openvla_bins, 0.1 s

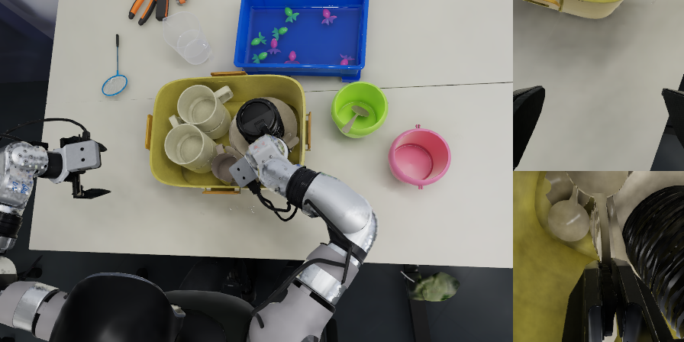R 46 -36 799, 18 -2 98, -56 -82 9, 9. L -313 0 760, 51 9 86, 18 96 -21, 83. Camera 874, -18 -16 -97

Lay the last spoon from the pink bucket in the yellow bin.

128 128 128 128 129 127 80 128 128 128 128 128 128 255
